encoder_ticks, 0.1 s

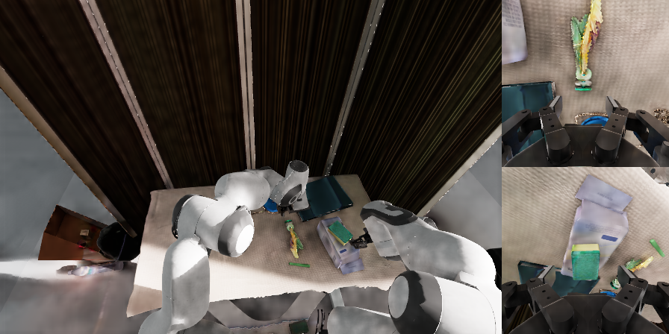R joints -13 -19 -11 -166 49 153 33, 366 -365 165, 38 27 -88, -58 82 0, 85. L joints -13 29 -24 -109 17 135 77, 522 -106 115, 1 0 -100, -22 98 0, 62. Camera -104 66 1131, 67 0 -74, -2 -100 -2
1901,1831,1923,165,2606,3791,2421,85,1904,2383,1781,811,2238,3587,2926,62

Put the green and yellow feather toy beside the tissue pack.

done
